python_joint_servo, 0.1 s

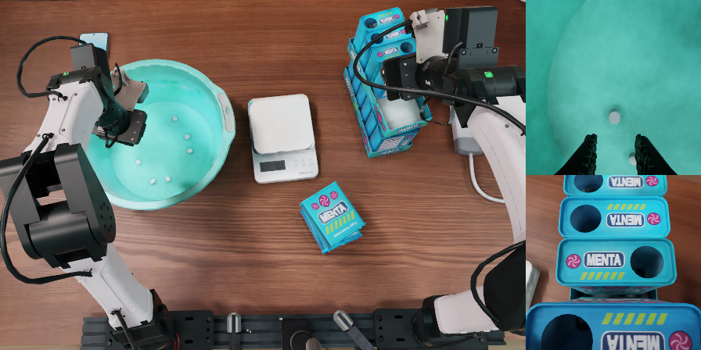R joints 4 94 80 -37 -7 -10, 440 -203 210, 61 16 -78, 27 -96 1, 80. L joints 11 116 82 -51 2 27, 387 327 50, 10 -3 -99, -26 -97 0, 22. Camera 25 43 903, 30 1 -95, -1 -100 -2
right.servo_j([0.069, 1.634, 1.397, -0.650, -0.129, -0.175])
right.gripper.move(0.080)
left.servo_j([0.197, 2.019, 1.433, -0.888, 0.027, 0.471])
left.gripper.move(0.022)

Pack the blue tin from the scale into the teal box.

right.servo_j([0.072, 1.698, 1.403, -0.637, -0.130, -0.171])
right.gripper.move(0.038)
